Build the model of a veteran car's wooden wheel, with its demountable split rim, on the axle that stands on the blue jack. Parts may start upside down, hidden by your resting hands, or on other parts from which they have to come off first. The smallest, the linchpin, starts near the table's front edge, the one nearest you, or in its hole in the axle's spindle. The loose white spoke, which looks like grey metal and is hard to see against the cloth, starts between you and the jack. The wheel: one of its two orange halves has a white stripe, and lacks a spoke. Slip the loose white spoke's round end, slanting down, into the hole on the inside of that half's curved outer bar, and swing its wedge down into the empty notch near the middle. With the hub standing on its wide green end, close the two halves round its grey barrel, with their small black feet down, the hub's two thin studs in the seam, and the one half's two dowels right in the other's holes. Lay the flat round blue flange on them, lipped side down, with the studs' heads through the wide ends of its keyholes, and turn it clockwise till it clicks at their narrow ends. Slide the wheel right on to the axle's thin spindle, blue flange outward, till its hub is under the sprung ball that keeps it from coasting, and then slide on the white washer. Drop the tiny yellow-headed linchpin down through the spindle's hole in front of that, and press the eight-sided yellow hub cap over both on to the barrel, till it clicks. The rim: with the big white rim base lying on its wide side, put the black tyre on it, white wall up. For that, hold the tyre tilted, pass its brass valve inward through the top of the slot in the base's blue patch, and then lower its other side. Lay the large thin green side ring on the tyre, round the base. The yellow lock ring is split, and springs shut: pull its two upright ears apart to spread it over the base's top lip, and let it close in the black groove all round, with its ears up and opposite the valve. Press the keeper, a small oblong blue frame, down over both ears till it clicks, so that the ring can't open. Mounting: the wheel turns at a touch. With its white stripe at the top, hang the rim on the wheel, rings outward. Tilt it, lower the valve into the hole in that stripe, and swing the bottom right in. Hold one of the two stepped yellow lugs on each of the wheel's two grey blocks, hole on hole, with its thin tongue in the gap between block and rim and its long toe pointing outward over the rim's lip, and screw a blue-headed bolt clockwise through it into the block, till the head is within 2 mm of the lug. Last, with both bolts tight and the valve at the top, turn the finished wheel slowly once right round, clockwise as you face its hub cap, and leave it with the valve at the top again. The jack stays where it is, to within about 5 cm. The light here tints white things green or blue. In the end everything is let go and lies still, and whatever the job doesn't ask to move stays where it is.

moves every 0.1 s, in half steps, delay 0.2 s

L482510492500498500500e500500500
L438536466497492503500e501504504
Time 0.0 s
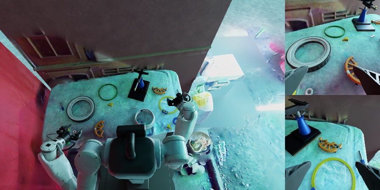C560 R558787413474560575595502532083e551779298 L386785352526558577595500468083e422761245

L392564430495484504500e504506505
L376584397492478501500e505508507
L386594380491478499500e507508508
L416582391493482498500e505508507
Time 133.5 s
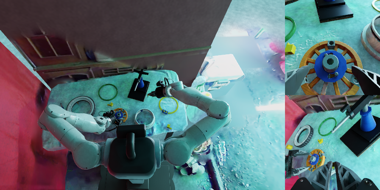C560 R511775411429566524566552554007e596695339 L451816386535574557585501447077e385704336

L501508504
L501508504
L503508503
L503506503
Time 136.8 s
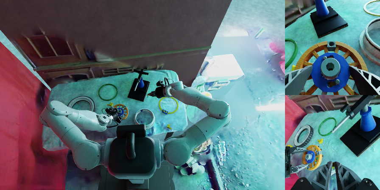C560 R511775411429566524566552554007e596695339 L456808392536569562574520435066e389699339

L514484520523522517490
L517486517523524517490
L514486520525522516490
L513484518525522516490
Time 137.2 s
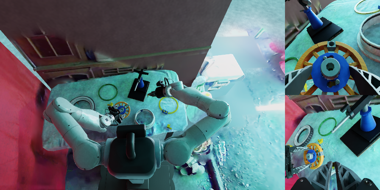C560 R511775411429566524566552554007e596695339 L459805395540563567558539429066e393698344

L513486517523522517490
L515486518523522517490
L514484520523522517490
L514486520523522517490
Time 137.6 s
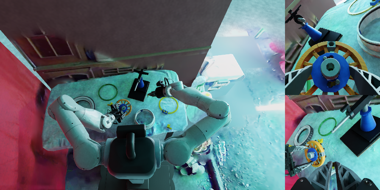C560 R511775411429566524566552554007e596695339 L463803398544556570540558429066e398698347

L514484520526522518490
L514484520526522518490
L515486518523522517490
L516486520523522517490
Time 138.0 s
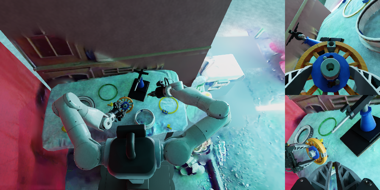C560 R511775411429566524566552554007e596695339 L466800401549550572522572435066e403697350

L514484520523524517490
L514484520525524516490
L513482523526522518490
L514484520525522516490
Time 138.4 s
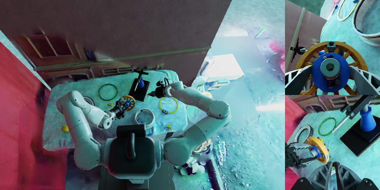C560 R511775411429566524566552554007e596695339 L470798405556544570499585447066e409696353

L514482520525522516490
L514484520523520517490
L509486514514512510490
L508486514514512508490
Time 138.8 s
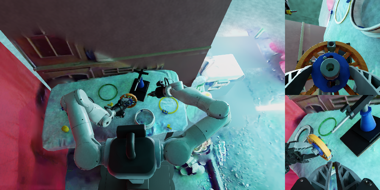C560 R511775411429566524566552554007e596695339 L473796408562540567480591464066e414695355

L509486514519516512490
L510484515519514510490
L509486514514514510490
L509486514514514510490
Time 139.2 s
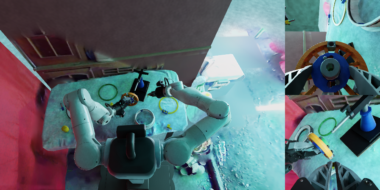C560 R511775411429566524566552554007e596695339 L475794410566537565470593477066e417695357

L508486514514512510490
L507488512514510508490
L506488511513510506490
L506490511510508505490
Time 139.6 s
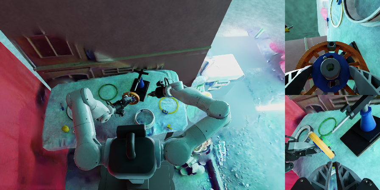C560 R511775411429566524566552554007e596695339 L476793411569537562463592487066e420694357

L505492509508508505490
L505492507508508505490
L504490509510508505490
L505488509510508505490
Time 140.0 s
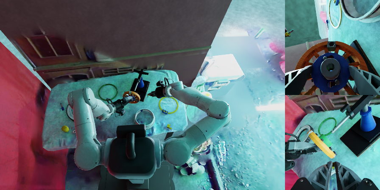C560 R511775411429566524566552554007e596695339 L478792413572536560458591497066e422694358

L505492507506504504490
L505492507506504504490
L503490507508506503490
L504490509508508505490
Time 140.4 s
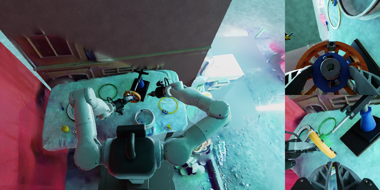C560 R511775411429566524566552554007e596695339 L479791413573535558455589503066e424693358

L505490509508508505490
L505490509510506505490
L504490509510506505490
L505492507508506503490
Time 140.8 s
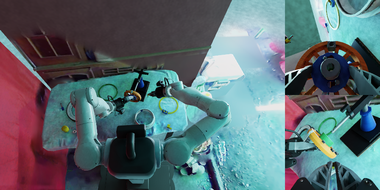C560 R511775411429566524566552554007e596695339 L480790414575535556452587509066e425693358

L504492505505504502490
L501494504
L501494504
L501494504
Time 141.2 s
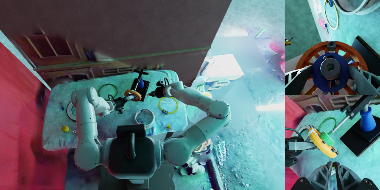C560 R511775411429566524566552554007e596695339 L480790415576535555450586514066e426693359

L501494502
L501494502
hold
hold
hold
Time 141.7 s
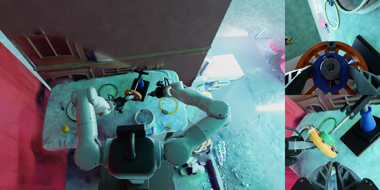C560 R511775411429566524566552554007e596695339 L480789415576535555450585515066e426693359

L501500504
L500500506
L501500508501500497490
L502500506
L502500506
L501500508
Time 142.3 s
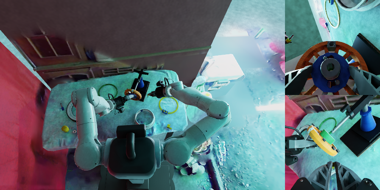C560 R511775411429566524566552554007e596695339 L480789417576534555450585516066e426693359

L500502506
L501502504500500500490
L502502506
L503502507
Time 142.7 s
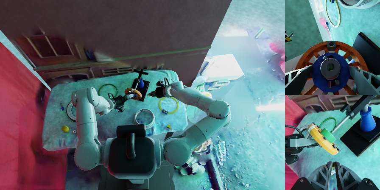C560 R511775411429566524566552554007e596695339 L480788418576533556451586516066e426694359

L502504506
L501504504
L502504506
L505502507
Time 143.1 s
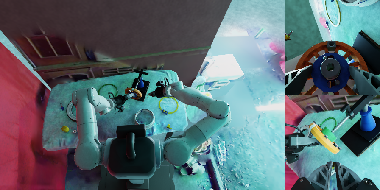C560 R511775411429566524566552554007e596695339 L481788419576533556451586517066e427694359

L503502503
L501502504
L503502507
L503502507
